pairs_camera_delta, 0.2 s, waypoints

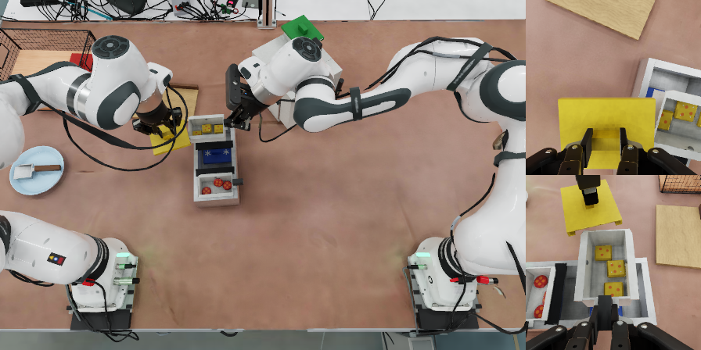R -97 -161 955, -57 32 76, -7 -94 35, 17. L -285 -127 932, 2 33 94, 95 -30 8, 32. Camera 1044, 0 -34 -94

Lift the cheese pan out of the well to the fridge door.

R: position x=+0 y=+0 z=+0 rotation rx=+0.0 ry=+0.0 rz=+0.1 grip=-17 | L: position x=+2 y=-8 z=+16 rotation rx=+0.1 ry=+0.3 rz=+0.7 grip=-32
